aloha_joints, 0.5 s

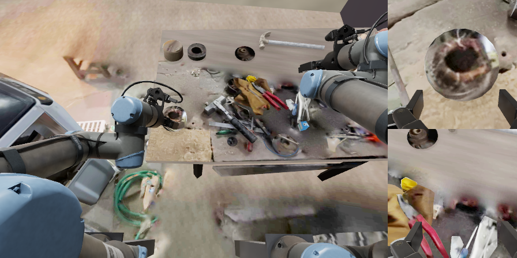R joints -93 -105 -109 -22 98 -11, 656 -457 204, 56 11 -82, 16 -99 -2, 88. L joints -93 -100 -135 -9 81 18, 491 119 81, 43 -19 -88, -42 -91 -1, 85. Camera 74 -7 778, 48 1 -88, 1 -100 -1
[-1.630, -1.744, -2.359, -0.148, 1.406, 0.319, 0.97, -1.623, -1.826, -1.908, -0.385, 1.714, -0.185, 1.00]

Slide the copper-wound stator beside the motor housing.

[-1.617, -1.743, -2.402, -0.108, 1.391, 0.344, 0.97, -1.623, -1.826, -1.908, -0.385, 1.714, -0.185, 1.00]
